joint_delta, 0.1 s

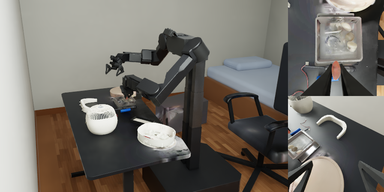R joints 8 56 -17 -89 -62 50 46, 374 -428 174, 61 50 -61, 63 -77 1, 99. L joints 51 -10 -77 90 53 -16 -66, 350 -120 85, 0 -46 -89, -100 -1 0, 17. Camera 908 1746 802, -32 -88 -34, -94 35 0

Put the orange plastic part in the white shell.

R500500500500500500500499 L503444503534508464510493
